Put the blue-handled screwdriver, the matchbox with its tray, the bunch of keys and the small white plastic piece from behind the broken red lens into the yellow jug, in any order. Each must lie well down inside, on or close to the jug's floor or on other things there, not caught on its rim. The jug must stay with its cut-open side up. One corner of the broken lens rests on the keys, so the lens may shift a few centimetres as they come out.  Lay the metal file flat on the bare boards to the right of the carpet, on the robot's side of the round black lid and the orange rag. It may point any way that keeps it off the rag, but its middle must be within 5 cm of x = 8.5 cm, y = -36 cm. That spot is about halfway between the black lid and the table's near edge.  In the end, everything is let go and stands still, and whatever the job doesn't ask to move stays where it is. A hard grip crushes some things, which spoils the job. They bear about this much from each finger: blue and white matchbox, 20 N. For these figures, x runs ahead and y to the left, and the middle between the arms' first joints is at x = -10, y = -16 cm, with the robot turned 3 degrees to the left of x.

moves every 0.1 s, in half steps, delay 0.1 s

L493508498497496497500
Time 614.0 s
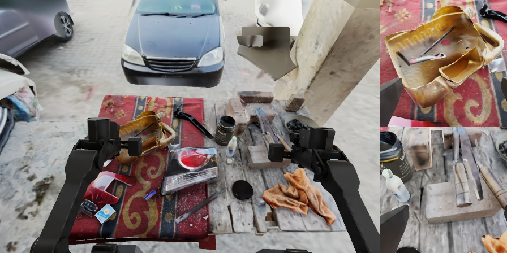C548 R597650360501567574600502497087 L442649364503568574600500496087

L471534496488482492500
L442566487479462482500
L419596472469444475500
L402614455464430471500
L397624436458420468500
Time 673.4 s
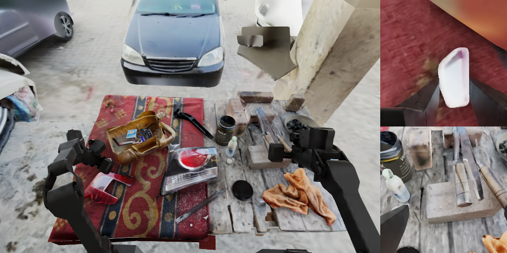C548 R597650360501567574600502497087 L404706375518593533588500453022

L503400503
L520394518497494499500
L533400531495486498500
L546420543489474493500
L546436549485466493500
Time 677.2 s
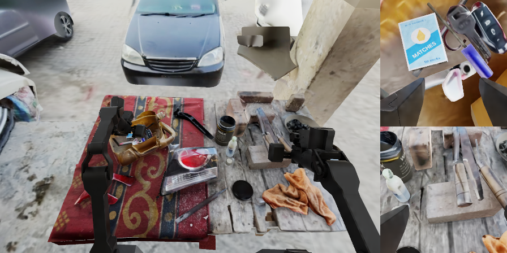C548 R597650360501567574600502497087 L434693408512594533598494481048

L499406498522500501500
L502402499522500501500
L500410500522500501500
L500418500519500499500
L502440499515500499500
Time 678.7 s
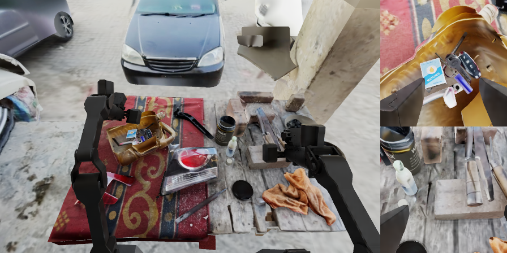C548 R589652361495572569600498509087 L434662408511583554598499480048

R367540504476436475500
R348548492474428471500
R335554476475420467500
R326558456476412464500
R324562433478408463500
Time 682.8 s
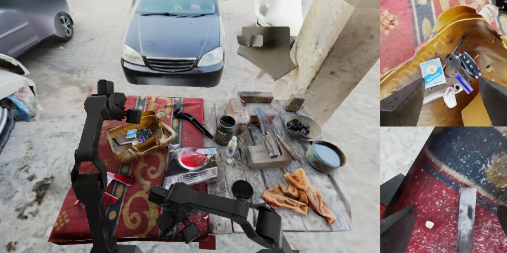C548 R498708310502600500447502585063 L434662408511583554598499480048

R500510500499502498509
R500510500
R500510500
R500508500
R500512500
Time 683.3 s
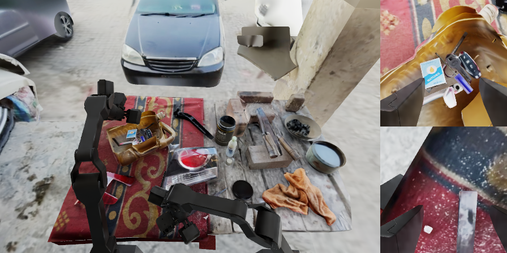C548 R498710310503600499447502585060 L434662408511583554598499480048

R500512500
R502512499
R499510498
R500508500
R500508500
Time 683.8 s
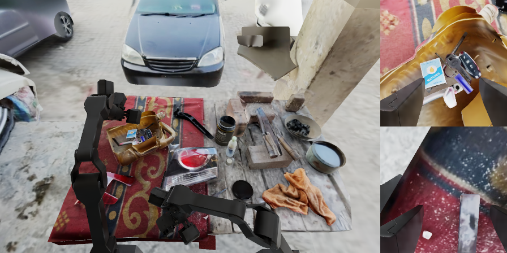C548 R498712310503600499447502585060 L434662408511583554598499480048

R502510499
R502512499
R500512500
R500510500
R502510499
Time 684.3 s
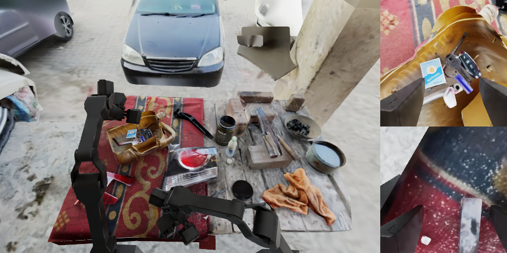C548 R498714310503600500447502585060 L434662408511583554598499480048

R500500500
hold
hold
hold
hold
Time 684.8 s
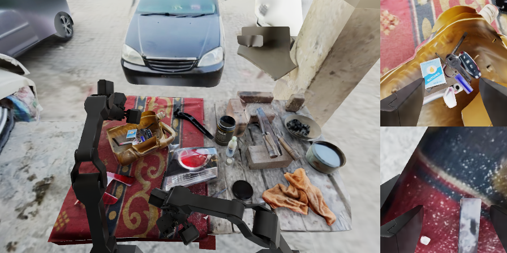C548 R498714310503600500447502585060 L434662408511583554598499480048

R500502500501500502460
R500504500501500502460
R502502499500500500461
R502502499499500498482
R502502499499500498491
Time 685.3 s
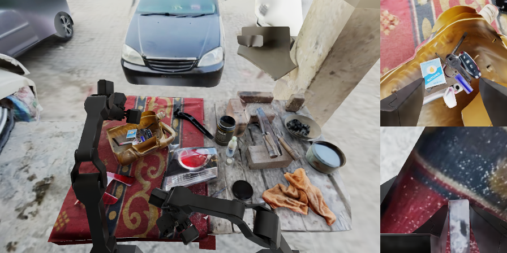C548 R497714311501600500447500585016 L434662408511583554598499480048

R502502499500500500492
R502500499500500500492
hold
hold
hold
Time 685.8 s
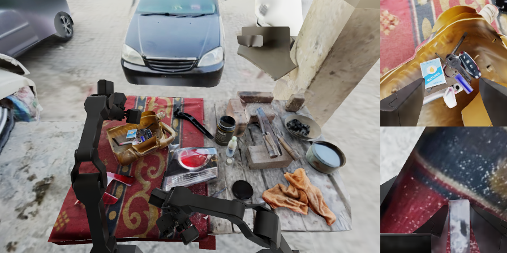C548 R497714311501600500447500585016 L434662408511583554598499480048

hold
R500500500
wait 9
R502492499
R502484499
R513474495500504500490
R521464492501506502490
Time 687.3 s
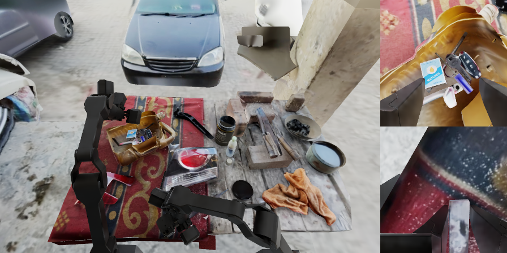C548 R499713310503600500448502585016 L434662408511583554598499480048

R536462489501512502490
R544462486501516502490
R540468487501516502490
R530474489500512500490
R515484494500506500490
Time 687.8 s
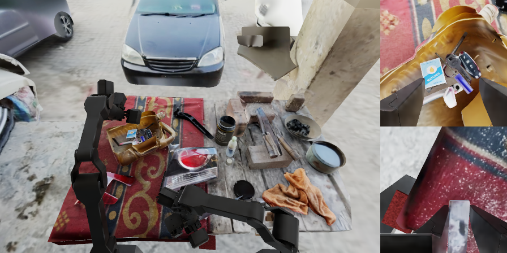C548 R507704307502600500457501590016 L434662408511583554598499480048

R506494500
hold
hold
R498496501
hold
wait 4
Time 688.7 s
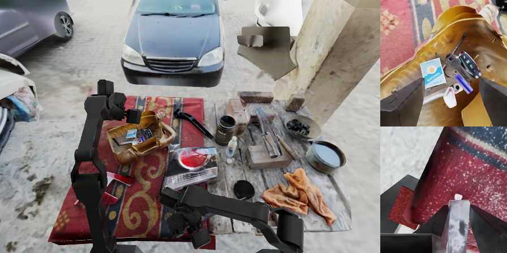C548 R509703306503600500458502591016 L434662408511583554598499480048

hold
R512502508500506500490
R545508528500524500490
R584518548500542500490
R613526552500556500490
R620530543500558500490
R607528529498550501490
